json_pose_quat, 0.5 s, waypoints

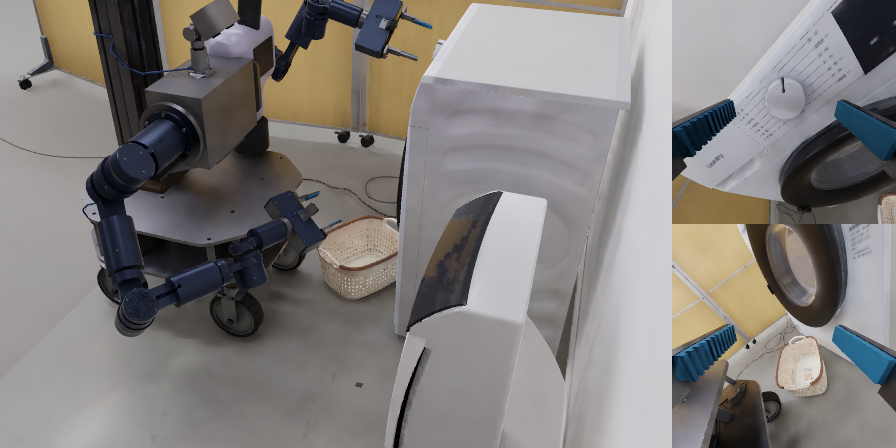R 382 -76 452, 34 93 -15, 76 -37 -53, 92. L 533 257 819, 97 -1 -24, -17 -73 -67, 92. Camera 917 -1474 1426, -28 78 -56, 94 34 0
{"right": {"position": [0.382, -0.076, 0.452], "rotation": [0.508, -0.718, -0.243, -0.410], "gripper": 0.092}, "left": {"position": [0.533, 0.257, 0.819], "rotation": [0.226, -0.731, 0.293, -0.574], "gripper": 0.092}}

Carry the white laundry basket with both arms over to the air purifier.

{"right": {"gripper": 0.091}, "left": {"position": [0.546, 0.177, 0.879], "rotation": [0.140, -0.551, 0.445, -0.692]}}
